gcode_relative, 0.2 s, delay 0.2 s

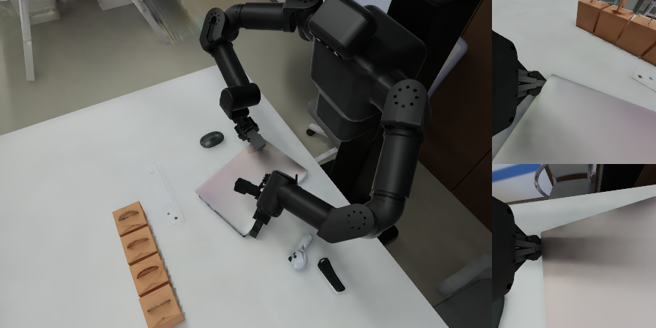R 194 -228 25, -34 -13 -93, 94 3 -35, 0. L 383 147 22, 48 18 -86, -65 -59 -48, 0. Camera 634 575 1100, -27 -53 -81, -89 45 0

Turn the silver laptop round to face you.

T1 G91 G1 X-16.0 Y10.9 Z0.2 A0.5 B2.4 C-2.3 S0.0
T2 G91 G1 X13.2 Y-8.7 Z0.6 A0.2 B-3.8 C-3.8 S0.0
